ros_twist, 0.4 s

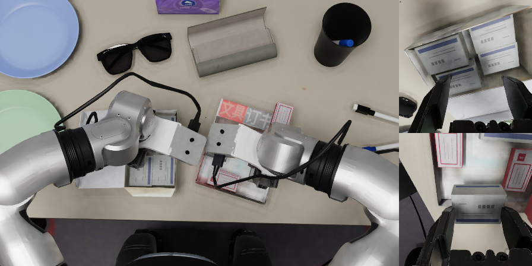R 248 -116 61, 1 -1 -100, 97 -23 1, 47. L 276 86 78, -1 0 -100, -95 31 1, 57. Camera 94 -10 905, 24 1 -97, 3 -100 0

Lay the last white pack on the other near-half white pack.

right_twist: {linear: {x: 0.002, y: -0.075, z: 0.057}, angular: {x: 0.02, y: 0.11, z: 0.15}}
right_gripper: {position: 0.037}
left_twist: {linear: {x: 0.002, y: -0.024, z: 0.000}, angular: {x: 0.00, y: 0.00, z: -0.01}}
left_gripper: {position: 0.067}
